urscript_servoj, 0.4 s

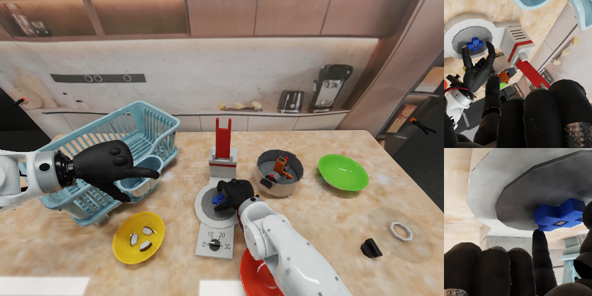R joints -80 -78 56 -81 -69 11 11, 488 -1 34, 7 63 -77, -100 9 -2, 57, tips -21 -119 191, -17 -182 190, -10 -141 106, 3 -138 95, 18 -131 88. L joints 43 -13 -24 -105 60 -24 22, 430 207 228, -2 -30 -95, 67 -71 21, 64, tips -26 116 187, -20 195 186, -14 141 92, 4 140 85, 17 139 82. Camera 170 -9 615, 70 1 -71, 1 -100 0
servoj([-1.4038, -1.3582, 0.9800, -1.4103, -1.1975, 0.1939, 0.1896]) # right
rq_move(98) # right
set_thumb([-0.021, -0.119, 0.191]) # right
set_index([-0.017, -0.182, 0.190]) # right
set_middle([-0.010, -0.141, 0.106]) # right
set_ring([0.003, -0.138, 0.095]) # right
set_little([0.018, -0.131, 0.088]) # right
servoj([0.7584, -0.2203, -0.4103, -1.8319, 1.0427, -0.4264, 0.3765]) # left
rq_move(80) # left
set_thumb([-0.026, 0.116, 0.187]) # left
set_index([-0.020, 0.195, 0.186]) # left
set_middle([-0.014, 0.141, 0.092]) # left
set_ring([0.004, 0.140, 0.085]) # left
set_little([0.017, 0.139, 0.082]) # left

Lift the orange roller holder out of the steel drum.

servoj([-1.4044, -1.3275, 0.9880, -1.5333, -1.1954, 0.2184, 0.2918]) # right
rq_move(89) # right
rq_move(77) # left
set_thumb([-0.025, 0.116, 0.187]) # left
